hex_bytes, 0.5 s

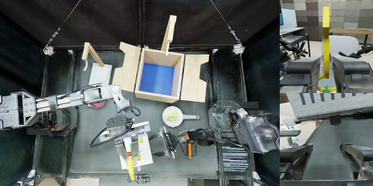R 33 766 -141, -94 16 -30, -27 18 95, 50. L -30 471 -128, 22 2 -97, -98 0 -22, 9. Camera 881, -2 98 17, 100 2 0

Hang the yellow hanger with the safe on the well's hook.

7306EB6E870F2BBA3030A8007FF808800800800FFF
